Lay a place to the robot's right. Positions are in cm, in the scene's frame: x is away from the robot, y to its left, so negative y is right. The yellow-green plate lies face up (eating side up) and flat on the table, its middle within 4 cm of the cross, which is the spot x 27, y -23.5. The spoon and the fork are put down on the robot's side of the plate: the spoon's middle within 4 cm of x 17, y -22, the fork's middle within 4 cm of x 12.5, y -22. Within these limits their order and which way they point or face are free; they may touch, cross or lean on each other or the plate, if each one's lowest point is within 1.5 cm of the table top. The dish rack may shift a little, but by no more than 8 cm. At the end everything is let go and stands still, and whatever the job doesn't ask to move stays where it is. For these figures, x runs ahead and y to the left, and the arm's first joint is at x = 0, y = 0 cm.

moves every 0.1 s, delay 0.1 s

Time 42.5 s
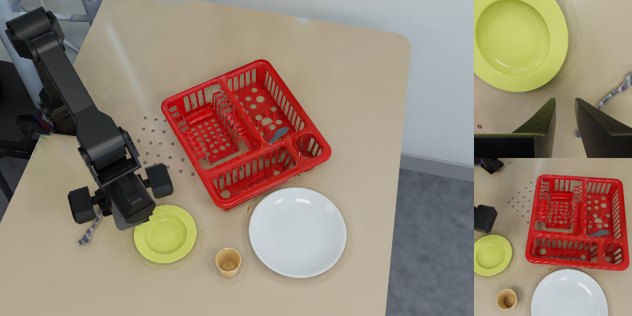C559 R451763375500600504413502451016

R561490502499457501500
R563492507499456501500
R564494514499456501500
R562496519499457501500
R559498525500457501500
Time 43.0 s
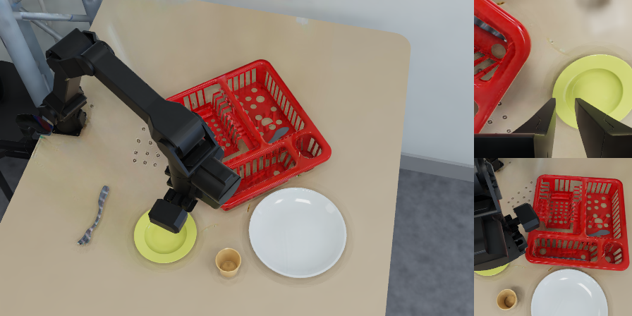C559 R482760381497600502470501405016

R554500529500459501500
R548501531499463500500
R541502531499467500500
R534503529499472501500
R526503524499477501500
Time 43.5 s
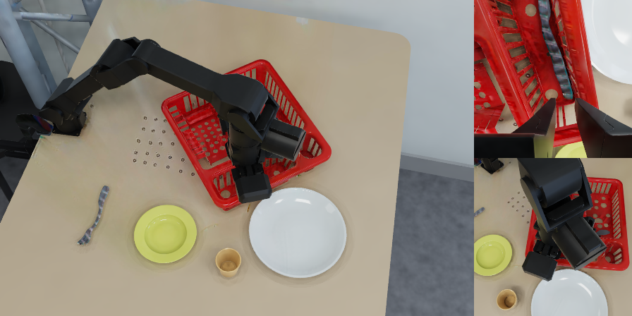C559 R504761397496600500533501405016

R519503519500483500500
R511501511500490500500
R504500505500496500500
hold
hold
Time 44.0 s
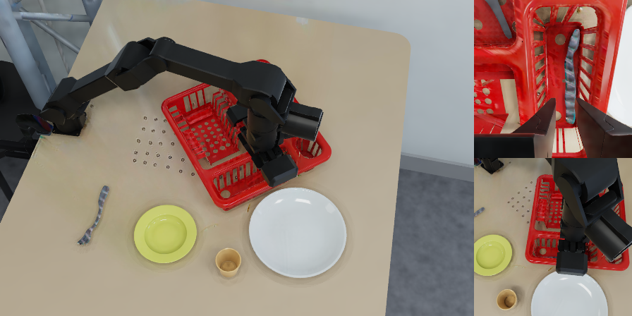C559 R509762402496600499547501412016

hold
hold
R504505501499500499500
R508509503497500499500
R509511504497500498500
R509511504497499498500
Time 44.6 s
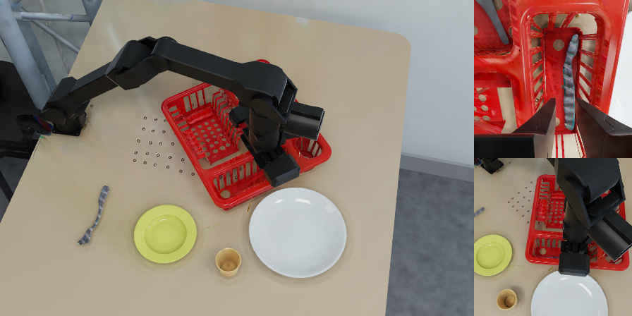C559 R511764403497600497547498412016

R509511504497499498500
R507508503497500499500
R503511501
R501514499
R501516498
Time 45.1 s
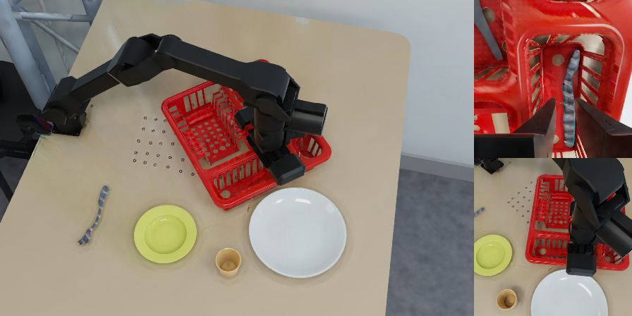C559 R513770404499600493548494412016

R501515498
R501515498
R501515498
R501515499
R501511499
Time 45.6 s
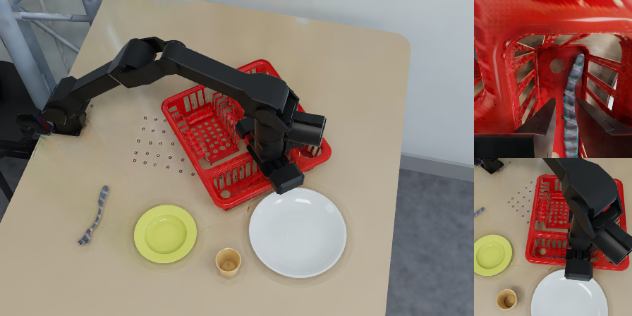C559 R514777404499600493547494412016

R500509499
R500509500
R500509500
R500507500
R499504501502500501500
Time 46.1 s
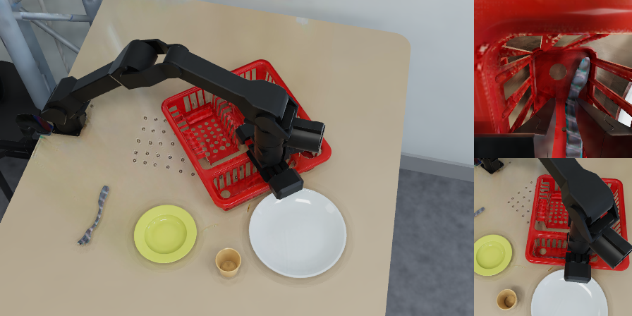C559 R514781403500600493547494412016

R498503503504499502500
R498503503505499503500
R497503504506500504500
R498503504506500504500
R498502504506500503500
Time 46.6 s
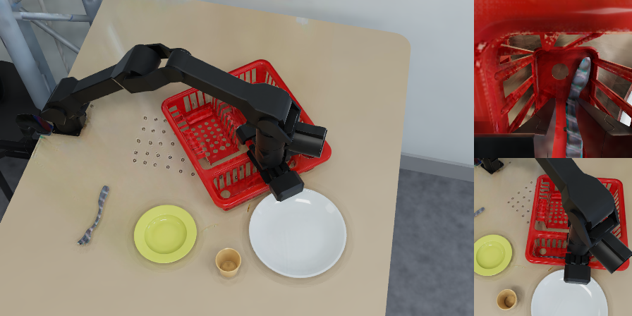C559 R514780404496600500547502412016

R498496503503500502500
R498490502
R502492497493500497500
R504497493486499493500
R504503494490500495500
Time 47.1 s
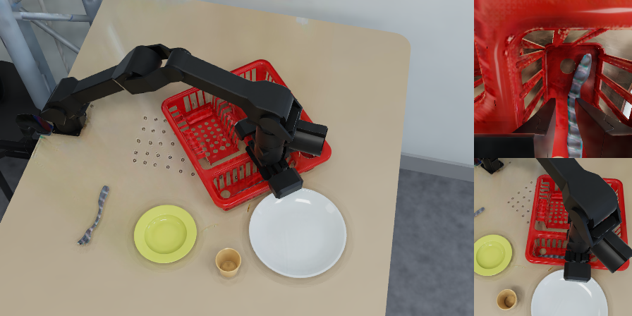C559 R514778404499600494548496412016

R502507498497500498500
R499507499
R499508500
R501505500
R500505500
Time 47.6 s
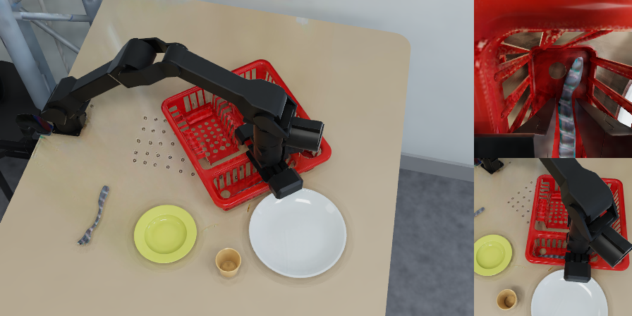C559 R514781403500600491548492412016

R500504501502500501500
R499504502503500502500
R499503502504500502500
R499502502504500502500
R499502502503500502500
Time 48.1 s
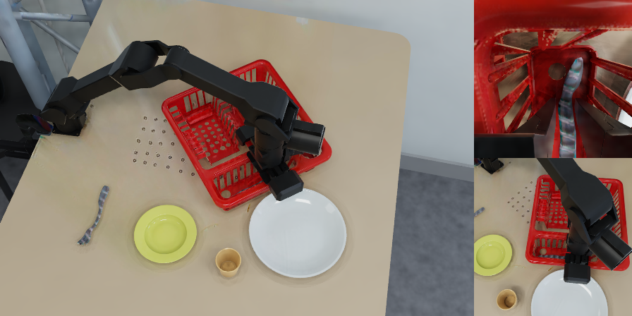C559 R514781403499600495547496412016

R499503502502500502500
R499503501501499501484
R499502501501500501484
R499503501501500501490
R500503501501500501490
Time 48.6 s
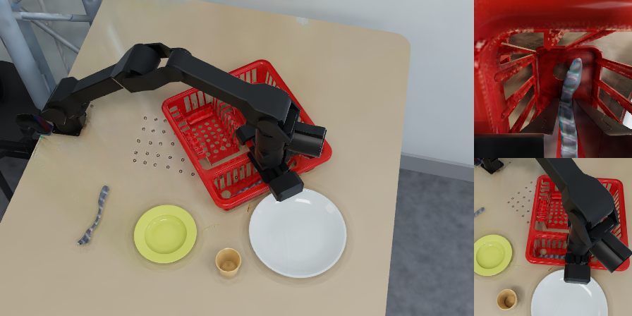C559 R514781404497600497547499412011

R500502500500500500490
R500495501
R499488501
R500470503502500500490
R500456503504500500490
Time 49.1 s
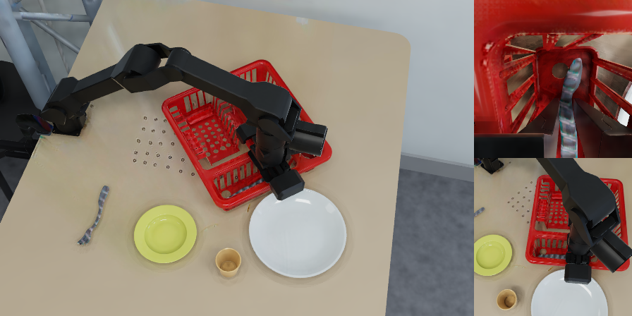C559 R514776404497600498547499412011

R500459502505499497490
R500471501506499494490
R501477501506500492490
R500475501506500492490
R492476498504500495490
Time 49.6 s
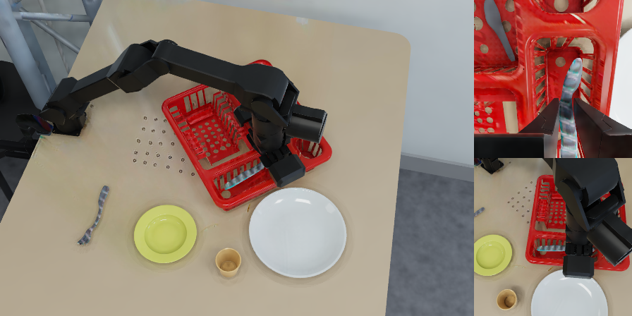C559 R514760405506599508547504412011

R486477494
R490487495
R497496499
hold
hold
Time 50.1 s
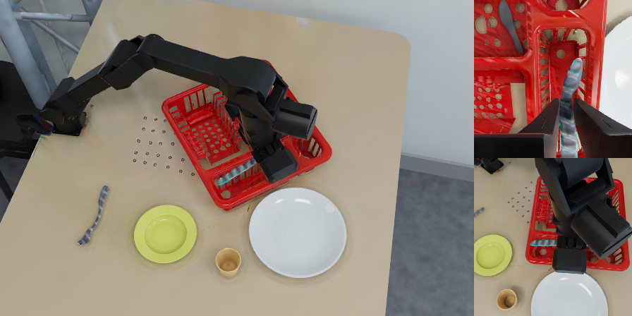C559 R511754403508599510547505412011

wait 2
R499500498500501500490
R495501493500505501490
R490504486501512501490
R484505479501518502490
R478507473502524502490
R472508469502529503490
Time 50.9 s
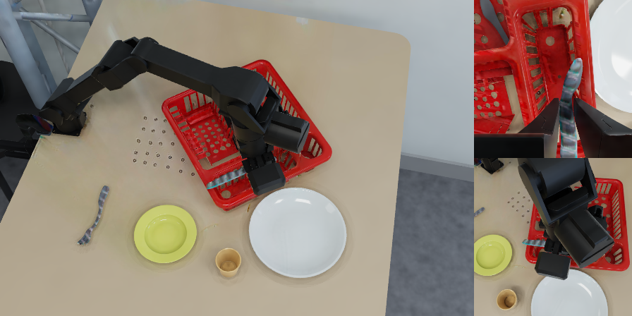C559 R505755395507599509526507404011

R466510466502533503490
R461513467502536504490
R456514468502538504490
R452515470502540504490
R449515473502541503490
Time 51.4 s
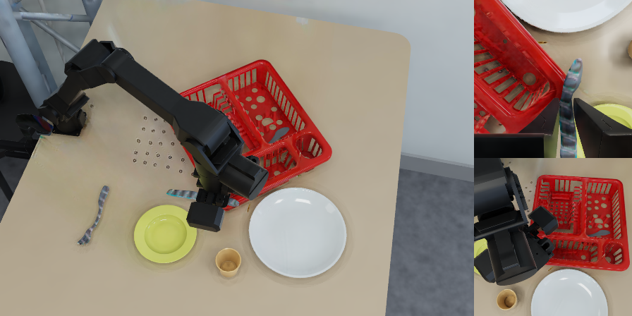C559 R486761378506600507463509408011

R446516478502542503490
R445517483502542503490
R445518487501541503490
R447517492501540503490
R450516497501538503490
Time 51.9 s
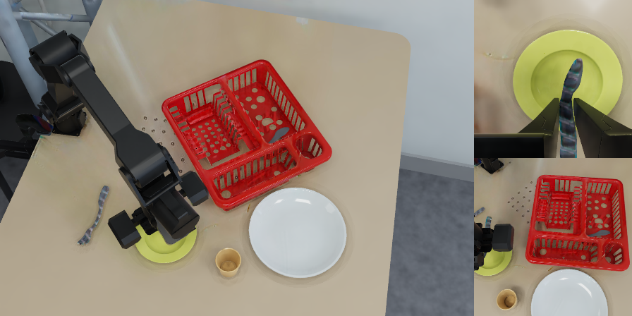C559 R459769369504600505411506456011

R455515501501535503490
R460514503501531502490
R467513504501526502490
R473510505501521501490
R480507505500515501490
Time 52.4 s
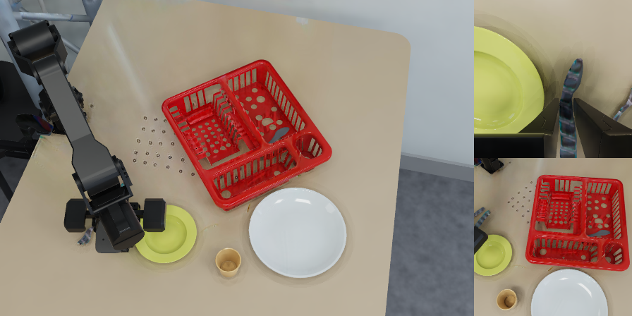C559 R440776369502600505400502505011

R488504503500509501490
R496502501500504500490
hold
hold
hold
